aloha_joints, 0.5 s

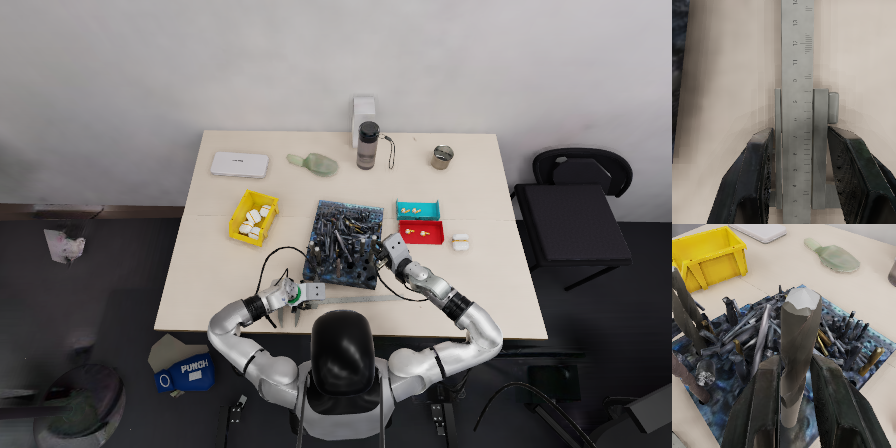R joints -74 -93 58 -25 99 17 -4, 342 -112 199, 74 55 -39, 59 -81 -2, 16. L joints -75 65 -74 -20 -37 45 -42, 241 89 15, 0 -37 -93, -100 1 0, 29. Camera -29 12 1076, 45 -2 -89, -6 -100 -1
[-1.303, 1.139, -1.288, -0.342, -0.641, 0.788, -0.737, 0.36, -1.283, -1.621, 1.011, -0.437, 1.732, 0.303, -0.066, 0.19]

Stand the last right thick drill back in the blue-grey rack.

[-1.303, 1.139, -1.288, -0.342, -0.641, 0.788, -0.737, 0.00, -1.129, -1.537, 0.914, -0.441, 1.634, 0.252, -0.120, 0.00]
